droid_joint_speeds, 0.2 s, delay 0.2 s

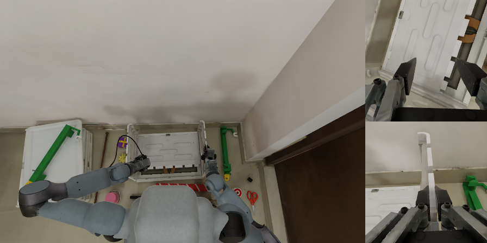R joints -87 52 7 123 38 -18 35, 417 -196 283, 85 5 -53, 6 -100 0, 9. L joints 0 -13 80 -127 -38 32 -4, 323 179 245, 39 -33 -86, -90 -36 -27, 57. Camera 65 -25 1568, 37 -1 -93, 0 -100 2

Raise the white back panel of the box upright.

[0.00, 0.00, 0.00, 0.00, 0.00, 0.00, 0.00, 1.00, 0.21, -0.48, 0.15, 0.29, 0.28, 0.16, -0.34, 0.45]
